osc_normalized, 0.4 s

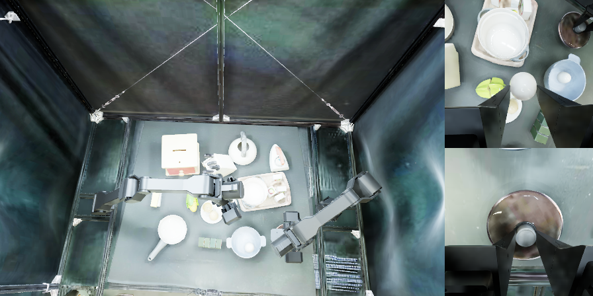R -116 -297 50, 1 0 -100, 100 0 1, 24. L 2 -60 148, 1 -36 -93, -90 -41 14, 33. Camera -262 -34 1329, 38 1 -92, 2 -100 0

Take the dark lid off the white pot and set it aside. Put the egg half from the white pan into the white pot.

[0.003, 0.001, -0.100, 0.000, 0.000, 0.000, 0.60, 0.077, -0.121, -0.026, -0.074, -0.054, -0.083, 0.29]
